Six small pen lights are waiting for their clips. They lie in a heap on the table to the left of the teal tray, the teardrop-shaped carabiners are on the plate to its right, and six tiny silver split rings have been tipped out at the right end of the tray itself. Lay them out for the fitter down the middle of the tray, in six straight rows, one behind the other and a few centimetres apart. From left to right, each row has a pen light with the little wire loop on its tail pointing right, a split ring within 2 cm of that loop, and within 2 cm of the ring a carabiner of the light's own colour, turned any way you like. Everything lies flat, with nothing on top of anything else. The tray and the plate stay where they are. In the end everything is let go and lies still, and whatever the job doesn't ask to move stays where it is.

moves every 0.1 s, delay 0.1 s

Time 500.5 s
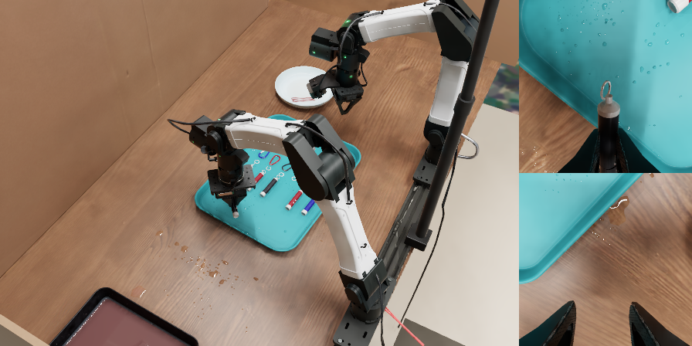C548 R555756535502600500480500598039 L485762458500600499599500516012

L521480523505512504500
L522480521505512504500
L523480524505513504500
L529479528505516504500
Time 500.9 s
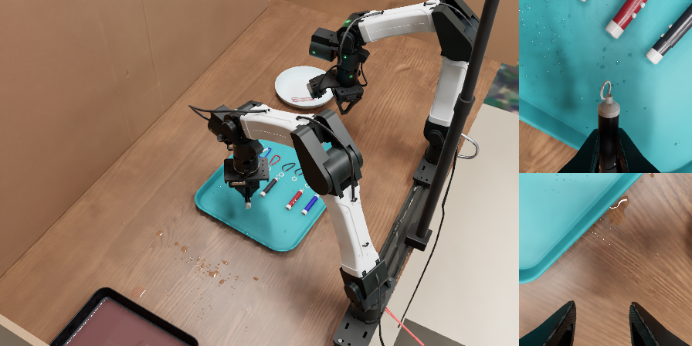C548 R555756535502600500480500598039 L493762465500600499600500502012

L522480523505513504500
L521482523505513503500
L523484524504515503500
L524485526504516502500
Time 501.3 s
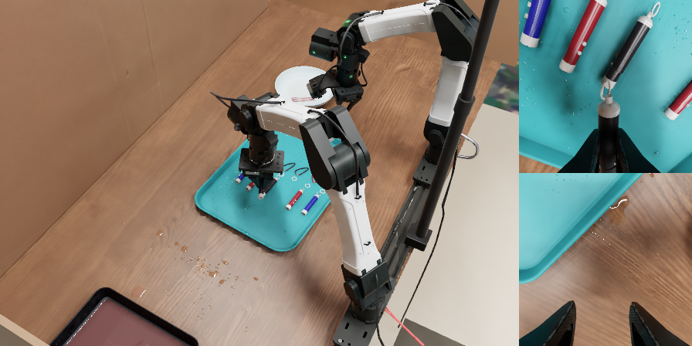C548 R555756535502600500480500598039 L502762472500600499599500487012

L526489528503520502500
L521493527502522502500
L513494520502517501500
L507502513501517501500
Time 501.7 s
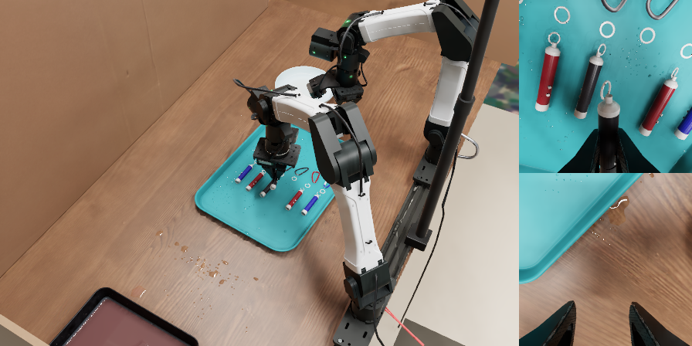C548 R555756535502600500480500598039 L511762479500600500594500467012

L502506509502516501500
L502509508502517501500
L504508504500514500500
L506508499498512499504
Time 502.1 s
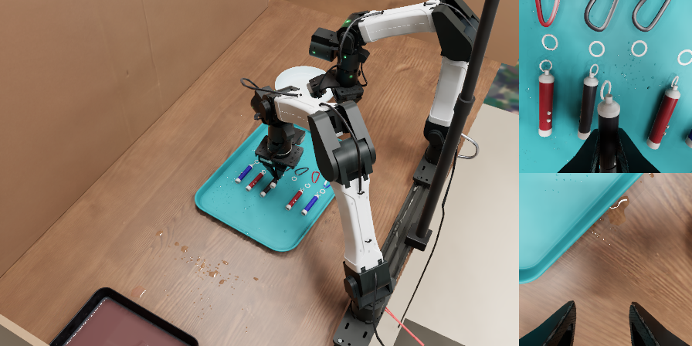C548 R555756535502600500480500598039 L511765481499600501589501454012

L505507498499509500500
L504506498499508500500
L504506497499507500500
L504505498499507500500
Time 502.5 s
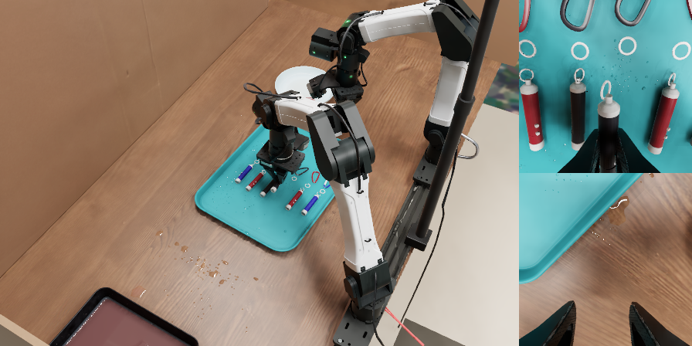C548 R555756535502600500480500598039 L512768480500600499585500448012

L504506497499507499500
L503504498499506500500
L503502500500504500500
L502500501
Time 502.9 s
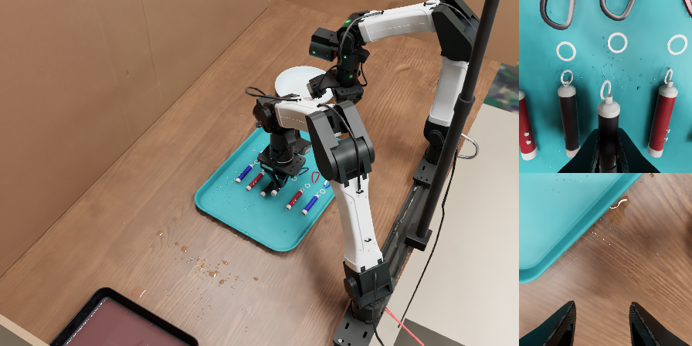C548 R555756535502600500480500598039 L513770479501600498583498444012

L502499501
L502498501
L502498501
L501498502
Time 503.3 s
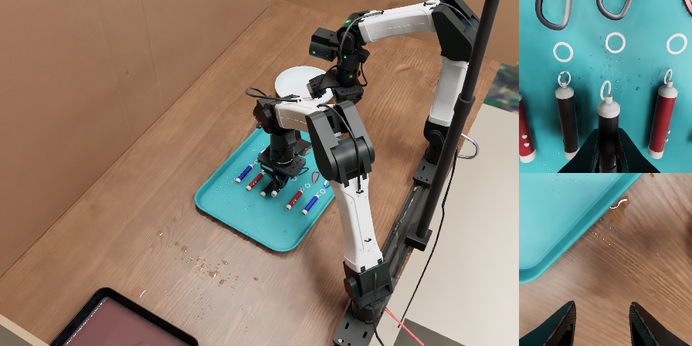C548 R555756535502600500480500598039 L513770479501600498582498443012

L501498501
L500498501
L500498501
L500498501
L500498501
L499498501
L499498500
L499498501
L499498501
L499498501
L499498501
hold
L499498501
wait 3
L499498501
hold
hold
L500503500
L500508499500499500500
L501511499
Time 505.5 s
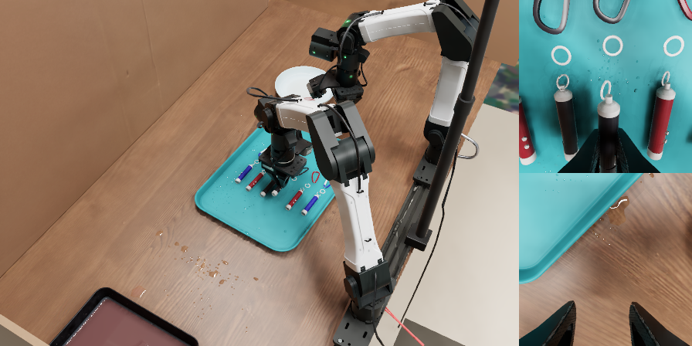C548 R555756535502600500480500598039 L513770479500600499582499443012

L502513496499498499500
L503516493498498499500
L504518492497498499500
L504519492497498498500
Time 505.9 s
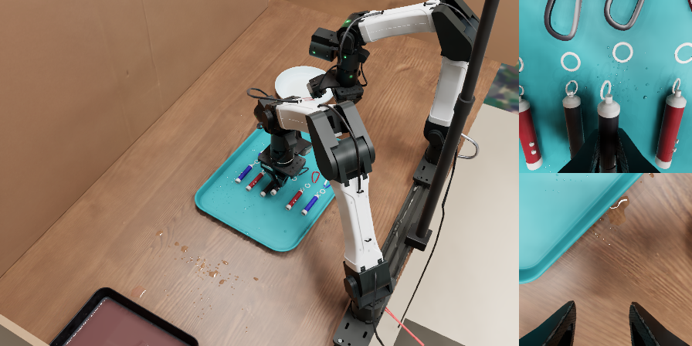C548 R555756535502600500480500598039 L512772480499600501582501443012

L504518493497498498500
L504516492496498498500
L504516492496498498500
L504515492496498498500
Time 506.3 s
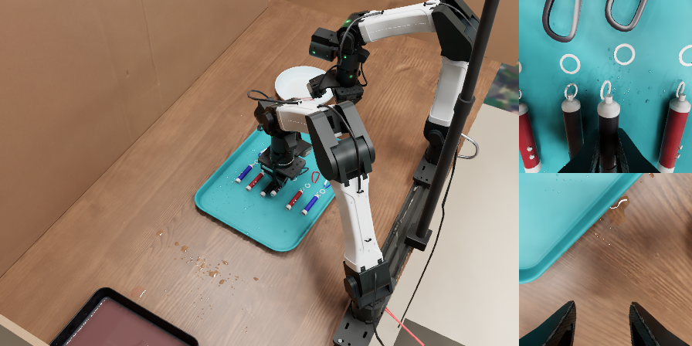C548 R555756535502600500480500598039 L512772480499600502582502443012

L504515492496498498500
L504515492496498498500
L504515492496498498500
L504513493496499498500
L502508496
L501503498
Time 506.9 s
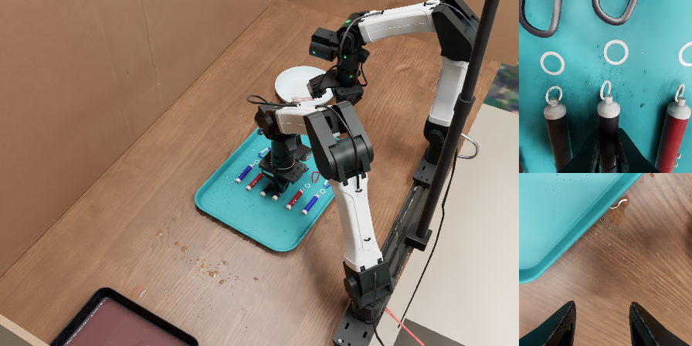C548 R555756535502600500480500598039 L513776479501600498583498444012

hold
hold
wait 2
L500500500500500500514
L500500500500500500510
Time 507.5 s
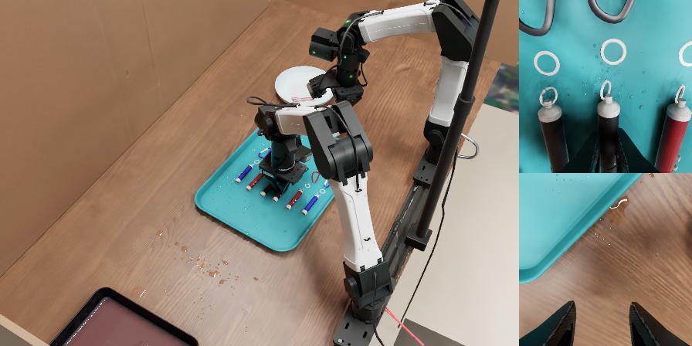C548 R555756535502600500480500598039 L513776478501600498583498444016

L500500500500500500505
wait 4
L496483508504500502500
L493466515508500504500
L493455514508496504500
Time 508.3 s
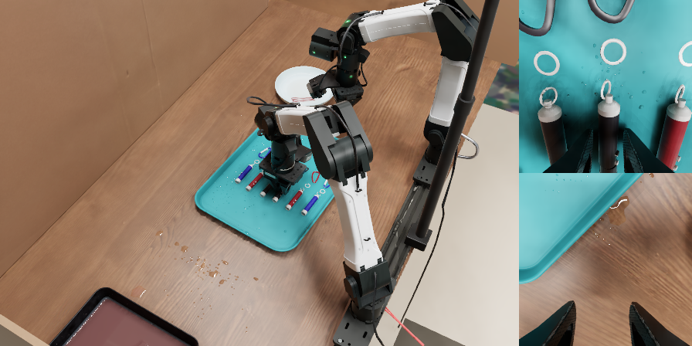C548 R555756535502600500480500598039 L513776478501600498583498444022

L493443514508492504500
L492436509509487504519
L490435505509483504519
L486445492508481504508
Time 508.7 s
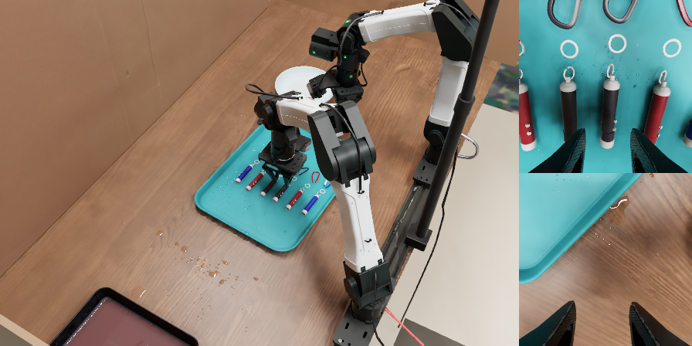C548 R555756535502600500480500598039 L513764478501600498588499452040

L481455482508481504500
L480464478507483503500
L482475469504485502500
L484483464502486501500
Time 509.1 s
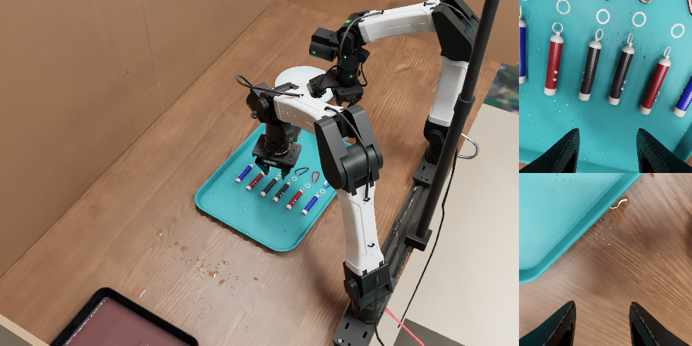C548 R555756535502600500480500598039 L507755472498600503595503469040

L483487460502486501500
L480486460503486502500
L480485460503487502500
L480486462504487503500
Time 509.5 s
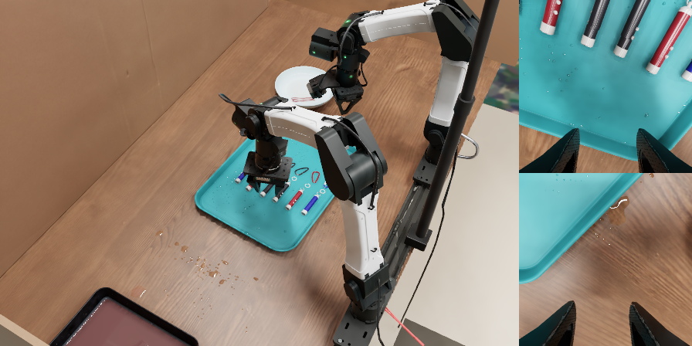C548 R555756535502600500480500598039 L502755458499600500599501484040

L486487476504492503500
L486487476504492503500
L484488472504491503500
L481488463503489504500
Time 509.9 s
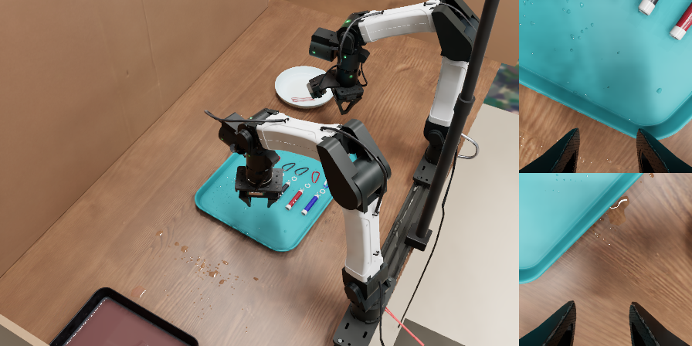C548 R555756535502600500480500598039 L498755449499600500600501495040

L486487475504493504500
L488489478503494503500
L489491478502494503500
L489493475502493502500
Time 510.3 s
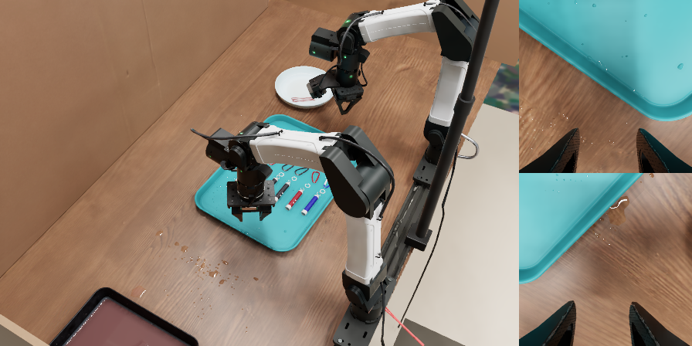C548 R555756535502600500480500598039 L493755438499600500600501508040

L490491478502494503500
L492490485503497503500
L495492489502498503500
L497494491502498502500
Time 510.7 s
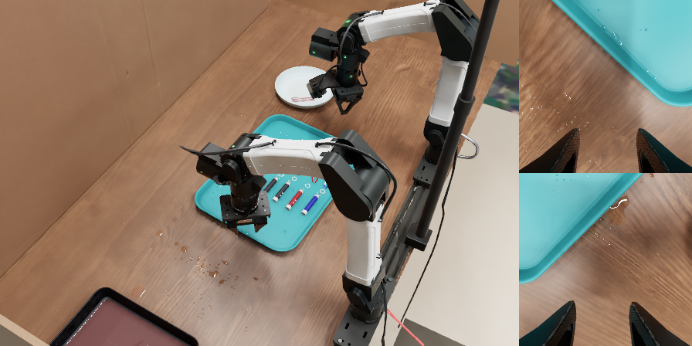C548 R555756535502600500480500598039 L491756432501600499599500515040

L499495492501498501500
L498495492501498502500
L499496493501498501500
L499497492501497501500
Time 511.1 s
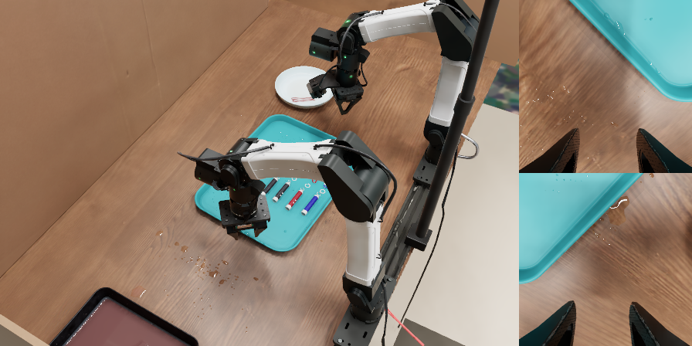C548 R555756535502600500480500598039 L492757430502600498598498517040

L498497493501497501500
L499496495
L498495497
L498494499502499502500
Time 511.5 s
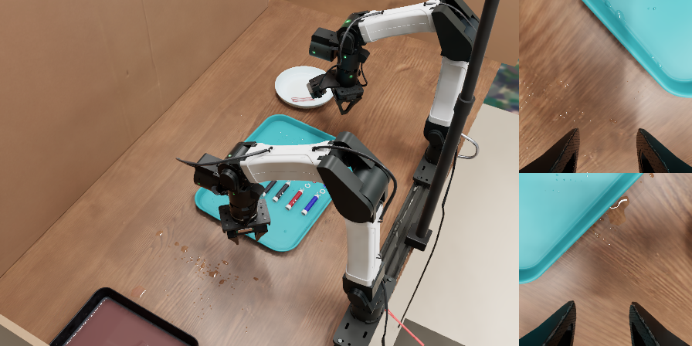C548 R555756535502600500480500598039 L492758428504600497598497519040

L497494499502499502500
L497494499502499502500
L497494499502499502500
L498494500502499502500
L499494501
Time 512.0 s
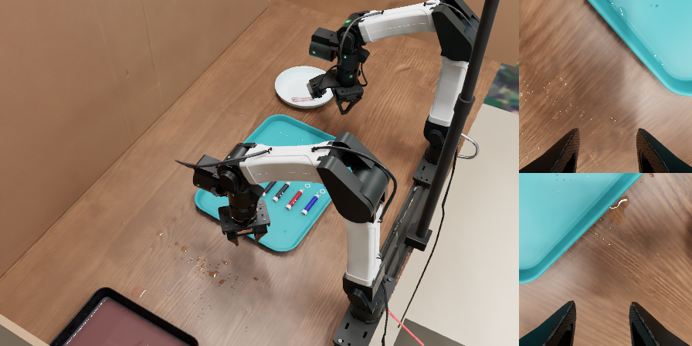C548 R555756535502600500480500598039 L491758427503600498598497520040

L499495502
L499497501
hold
hold
